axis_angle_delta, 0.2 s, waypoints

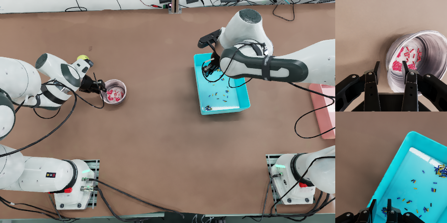R 428 -133 201, -2 20 -98, 53 -83 -18, 22. L 418 409 60, 3 -35 -94, 6 -93 35, 41. Camera -20 55 1069, 30 1 -96, -3 -100 -2

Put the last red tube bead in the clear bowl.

right position: 0.1 0.1 0.1; rotation: 0.56 0.40 -0.73 0.2; gripper: 2.2
left position: -0.6 2.8 7.3; rotation: -0.11 0.98 -0.18 0.7; gripper: 4.0
